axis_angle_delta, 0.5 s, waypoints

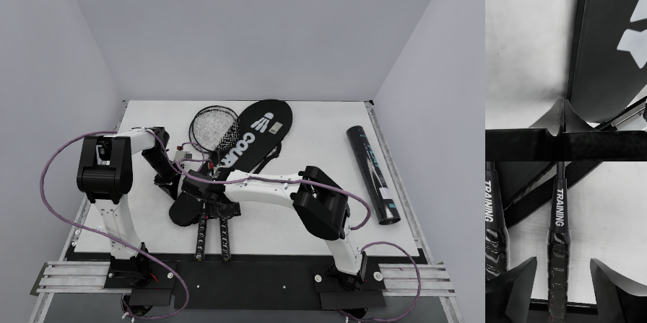R 182 65 52, 35 3 -94, 19 -98 3, 52. L 271 248 17, -19 -35 -92, -35 -85 40, 0. Camera -163 -7 854, 57 1 -82, 1 -100 -1

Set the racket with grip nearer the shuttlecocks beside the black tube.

right position: 0.0 0.4 -3.6; rotation: 0.67 -0.37 -0.64 1.5; gripper: 4.6
left position: 0.1 0.0 0.0; rotation: -0.02 -1.00 -0.01 0.1
